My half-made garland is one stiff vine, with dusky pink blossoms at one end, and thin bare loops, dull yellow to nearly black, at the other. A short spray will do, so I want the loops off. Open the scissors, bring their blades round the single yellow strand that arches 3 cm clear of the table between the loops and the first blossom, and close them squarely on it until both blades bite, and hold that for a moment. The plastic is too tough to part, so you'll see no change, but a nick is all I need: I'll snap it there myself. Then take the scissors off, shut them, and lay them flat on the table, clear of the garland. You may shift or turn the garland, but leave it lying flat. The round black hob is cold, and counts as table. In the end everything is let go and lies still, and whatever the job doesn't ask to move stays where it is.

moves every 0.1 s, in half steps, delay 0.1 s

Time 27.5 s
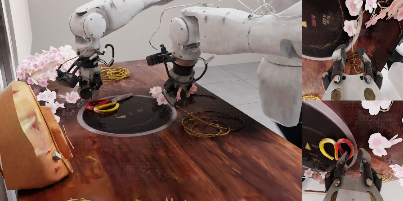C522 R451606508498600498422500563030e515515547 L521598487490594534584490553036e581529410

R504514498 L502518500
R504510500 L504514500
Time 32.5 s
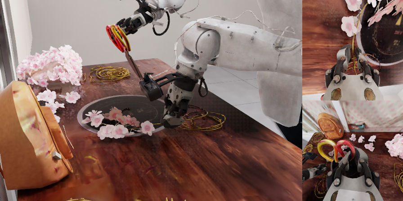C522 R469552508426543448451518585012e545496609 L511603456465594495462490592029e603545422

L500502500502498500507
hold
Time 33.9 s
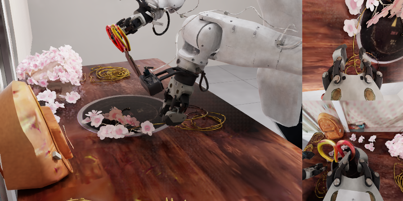C522 R469551507425542448451518585012e544496608 L511595455463593494463491592035e604545421

R527498474495504508490 L513444491500520520500
R538498464493502507490 L518452480498522522500
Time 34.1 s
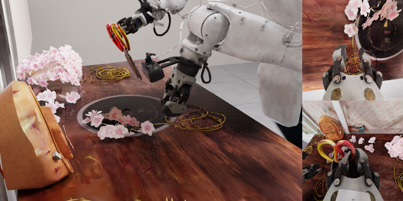C522 R471550505423539449452517586012e544499608 L512589454456590497471489595035e608546419

R538498462491502509490 L518450480496526524500
R540500460491504511490 L518448480496526524500e560498464
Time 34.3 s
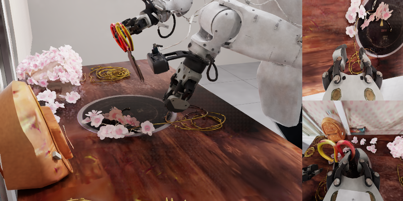C522 R475549500420532449453518586012e543503606 L514583451447585501484488598035e615546414

R542504460493504511490 L518448480496526524500e560494462
R544506458493502509490 L518450480498524524500
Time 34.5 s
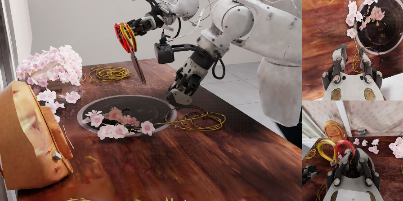C522 R478549498418528450453518587012e542507604 L515579450441581504492488599035e619545410

R542506460493502509490 L520450478496524524500
R542508460493504509490 L518450484496524524500
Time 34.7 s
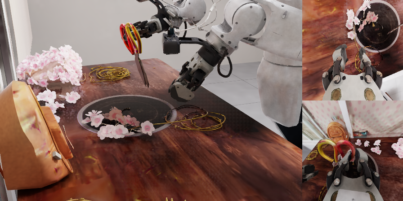C522 R482549494417524450453518587012e542512601 L516573447435575509501490599035e625544406

R540510460493504509490 L515450487496526524500
R540512460493504509490 L515452493496526522500
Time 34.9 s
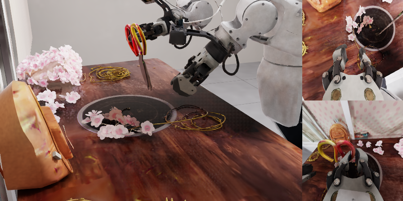C522 R485549490415519451454518587012e542518597 L517568446429569514512492599035e630541401

R540514462493504509490e528568463 L512454499496524524500
R540516462495504510490e560584464 L512452503496524524500
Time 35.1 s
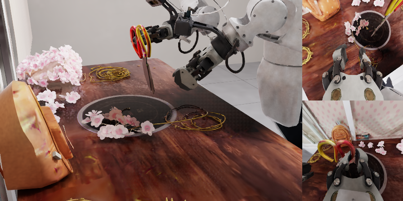C522 R489549485413513452454518587012e545525594 L518563446425563520521495598035e634539398

R538520466495506510490 L514454503496526522500
R535524471493506507490 L510454503496524522500
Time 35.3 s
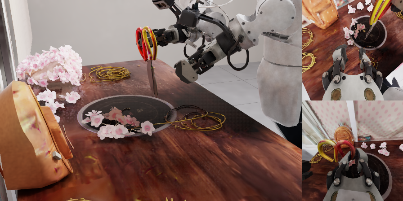C522 R493550481412508453455518587012e551533590 L519558447422557526531499595035e637536394

R531522475495504506490 L510462501496520520500
R524512480497504506490e541534474 L510472501497516514500
